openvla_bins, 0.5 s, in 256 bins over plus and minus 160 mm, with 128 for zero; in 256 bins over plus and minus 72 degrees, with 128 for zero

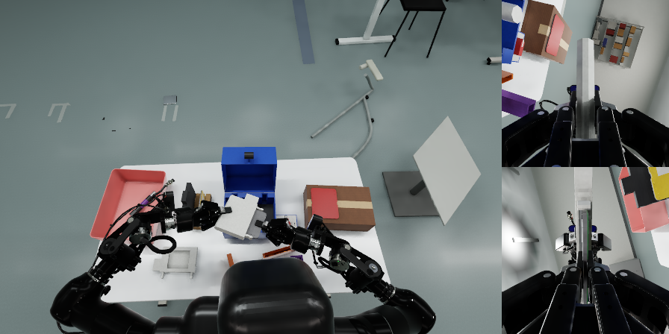R 26 182 892, -94 -32 15, -13 71 69, 6. L -75 146 905, 95 -11 30, 14 -70 -70, 19. Camera 1157, -1 -49 -87

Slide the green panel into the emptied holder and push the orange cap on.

129 128 128 128 128 128 72 128 128 128 128 128 128 0
